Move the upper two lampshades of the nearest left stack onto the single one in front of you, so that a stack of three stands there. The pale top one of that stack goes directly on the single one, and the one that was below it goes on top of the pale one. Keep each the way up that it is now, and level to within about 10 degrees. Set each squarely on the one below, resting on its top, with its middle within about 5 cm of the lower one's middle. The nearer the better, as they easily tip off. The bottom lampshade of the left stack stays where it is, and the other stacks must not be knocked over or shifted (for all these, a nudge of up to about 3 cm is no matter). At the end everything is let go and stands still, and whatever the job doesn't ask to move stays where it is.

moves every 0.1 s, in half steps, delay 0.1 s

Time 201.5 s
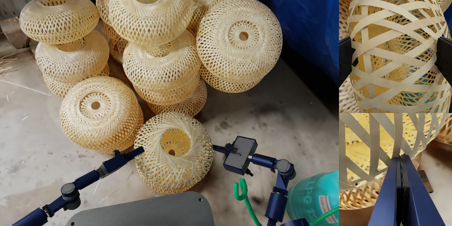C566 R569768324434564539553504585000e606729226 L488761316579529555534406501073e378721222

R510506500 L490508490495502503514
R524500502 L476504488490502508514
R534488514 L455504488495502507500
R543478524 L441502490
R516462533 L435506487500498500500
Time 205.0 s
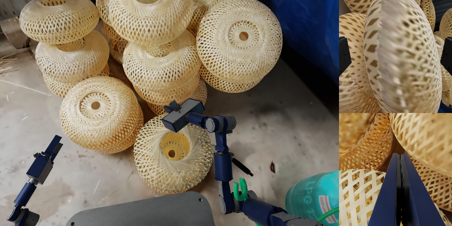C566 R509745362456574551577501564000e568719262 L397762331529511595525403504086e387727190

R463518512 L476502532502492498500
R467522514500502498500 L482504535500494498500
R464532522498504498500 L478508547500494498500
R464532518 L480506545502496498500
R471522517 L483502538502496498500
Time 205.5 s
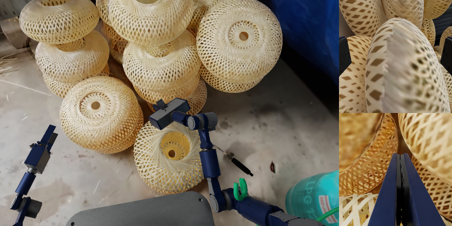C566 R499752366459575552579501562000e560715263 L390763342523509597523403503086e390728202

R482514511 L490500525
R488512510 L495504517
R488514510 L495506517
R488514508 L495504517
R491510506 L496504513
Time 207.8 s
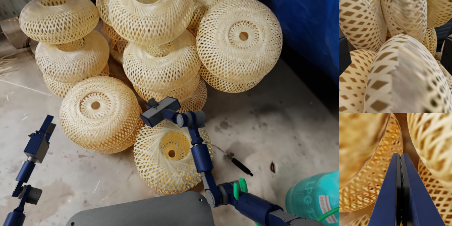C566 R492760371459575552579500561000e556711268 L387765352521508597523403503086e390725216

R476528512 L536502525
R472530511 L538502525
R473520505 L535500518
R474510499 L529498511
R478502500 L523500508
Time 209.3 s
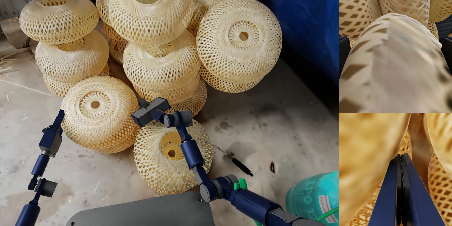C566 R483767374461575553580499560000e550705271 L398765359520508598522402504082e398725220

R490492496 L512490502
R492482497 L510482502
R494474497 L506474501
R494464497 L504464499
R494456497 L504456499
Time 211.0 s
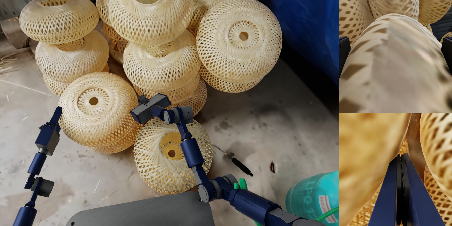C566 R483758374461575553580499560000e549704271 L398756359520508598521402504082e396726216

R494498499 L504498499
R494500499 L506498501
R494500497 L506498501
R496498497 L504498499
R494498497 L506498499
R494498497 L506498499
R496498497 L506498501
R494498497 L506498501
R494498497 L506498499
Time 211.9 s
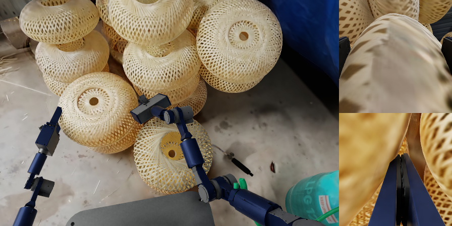C566 R483758374461576553580499560000e550706269 L398757359520508598521402504082e394726213

R494498497 L506498499
R494500497 L506498499
R498482477500496502500 L506480479
R499466457500494502500 L505462458
R505452436500486502500 L511448437497510504500
R512438423500482502500 L519438424493516503500
R522436423499478504500 L530432422493522505500
R533438429497476504500 L539436428493526503500
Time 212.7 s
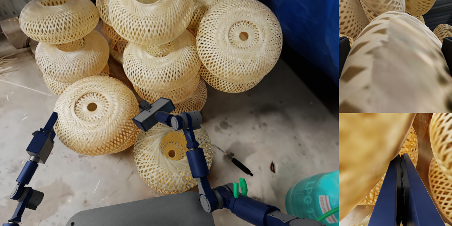C566 R486744358454575547572500570000e554712263 L402741344529511595523403505083e378723200

R548440435498478502500 L552440434493530503500
R559442439500476502500 L568438439491532503500
R559454454500480502500 L566450451493528503500
R551466464498486502500 L555464463495524503500
R549470464498488502500 L557466467496522501500
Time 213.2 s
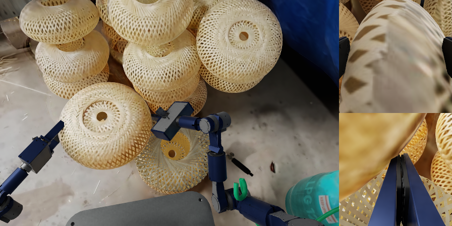C566 R501732344446576536558503581000e564717263 L417728330551518584525403506083e352709197

R528482479500494502500 L536478480500514502500
R528486481500496502500 L538484482498514502500
R548480472 L557476476496518501500
R555478467 L562470472498520502500
R530486481 L538482482500514502500
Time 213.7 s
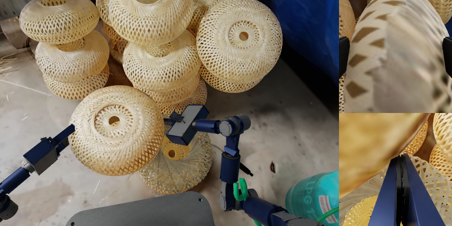C566 R514727337444576534556504583000e571719264 L430722324563522575526404506083e344699204

R533490484500498502500 L541486485498512502500
R551486476 L560482480496516499500
R557484476 L567480477498518500500
R531492485 L541484487500510500500
R537494488 L544490490500510500500
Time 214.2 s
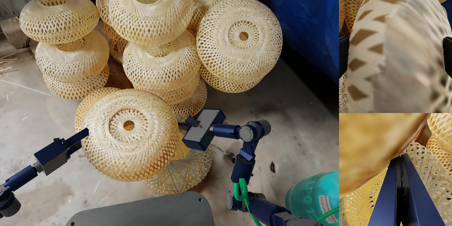C566 R525724333444575534556505583000e578721263 L442719320570524567527404506082e341693214

R556492483 L565492487498512500500
R564492485 L575490487498514500500
R534496490 L542492491500508498500
R536498492 L546494494
R554498491 L565498491
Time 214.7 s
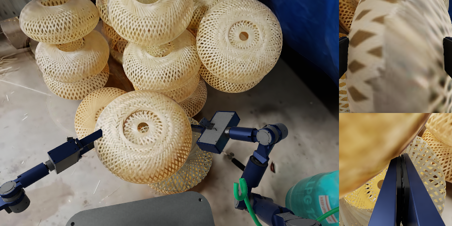C566 R539722331444575534556505583000e585722263 L455718319574525562527404506082e344694222

R565500491 L573496490
R538498494 L548496494
R535502496 L545500496
R548506494 L556504496
R548506494 L558502494e547544508
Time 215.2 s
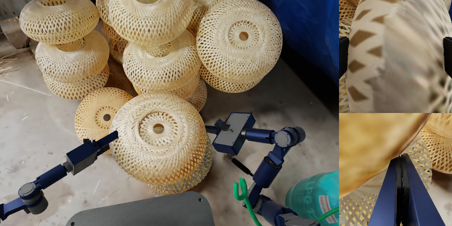C566 R553723330443575535556504583000e593722262 L470719318575525562527404506082e352700227

R535504496 L545502496e545542500
R521502496 L532502493
R517504497 L527502495
R515506497 L523504496
R513504496 L521504496
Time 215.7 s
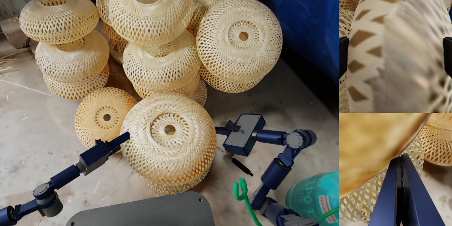C566 R561724330443575535556504583000e598722261 L478720318575524562527404505082e360707228

R509504495e517500495 L519502497e526526490
R507504497 L517500497e525526486
R505502497 L515502495
R505502497 L513502496
R505502497 L513500496
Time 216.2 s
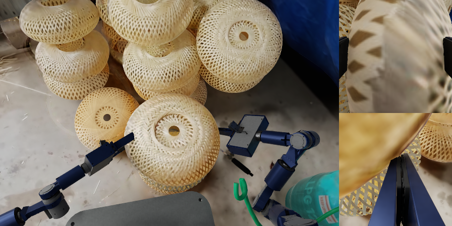C566 R564726330444575535556504582000e601723259 L481721318575524562527404505082e365711227

R505502495 L513500496
R503500496 L511500496e521520487
L507498497e517516487
R494498497 L505498497
R494498497 L505498497
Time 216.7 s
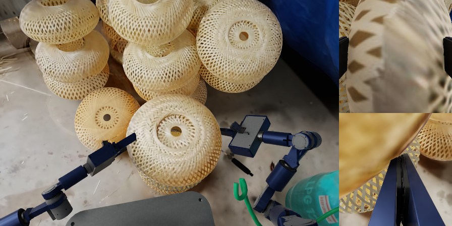C566 R566726330444575534556505582000e602723259 L482721318575525562528404505082e368714226

R496500497 L505498497
R494500497 L503498496
R494498497 L503498496
R494498497 L505496497
R495498495 L504496499
R501504494 L507504495
R508510491 L514514490
R506514491500496498500 L514520490501502496500
R505516493 L510524492
R501518494 L507524495e521522473
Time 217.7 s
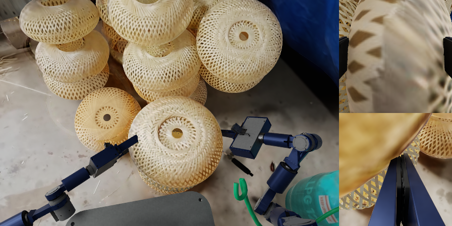C566 R567729329444575534555503583000e603724256 L484726316576523561526403505082e370716223

R499518496 L505520497e521520475
R499514496 L503514494
R496508497 L503508496
R510502500 L489502494497500504514
R524500504 L475500492494500509500
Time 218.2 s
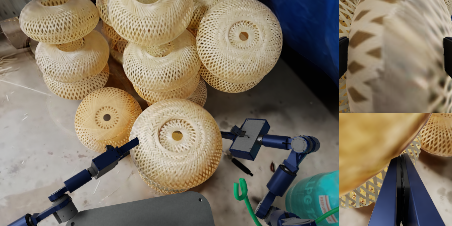C566 R568732328443575533554504584000e604724254 L484729315576524560526404506084e370718219

R539500507 L459504489495500505500
R551500509 L449500489
R563478513500502498540 L435480487
R574456515500500498540 L426458485e435460476
R569450514500500500540 L429456486e439458477
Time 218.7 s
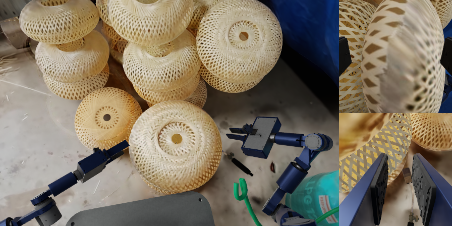C566 R582727330443575533553503584040e611721257 L470723312576526560528404506085e359711217

R561452513500500500540 L440452485
R535474508500500500531e534478514 L467474492
R508494501500500500511e514494500 L492496499
hold
hold
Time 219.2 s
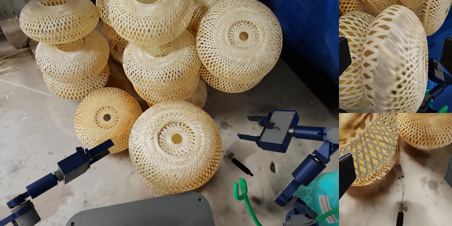C566 R590721332443575533554503584086e619716263 L462718310575527560528404507085e350704214

hold
hold
hold
hold
hold
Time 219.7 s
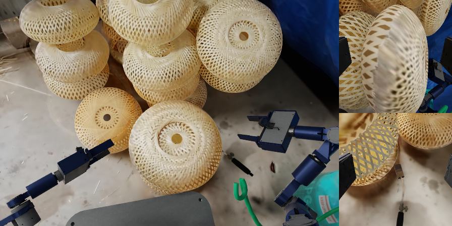C566 R590721332443575533554503584086e619716263 L462718310575527560528404507085e350704214

hold
hold
hold
hold
hold
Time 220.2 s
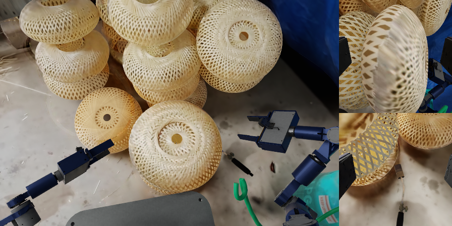C566 R590721332443575533554503584086e619716263 L462718310575527560528404507085e350704214

hold
hold
hold
hold
hold
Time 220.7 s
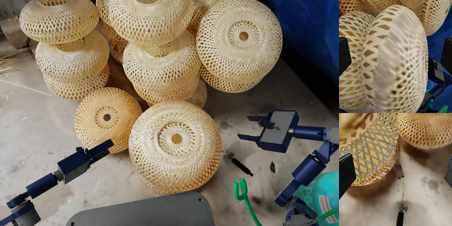C566 R590721332443575533554503584086e619716263 L462718310575527560528404507085e350704214

done
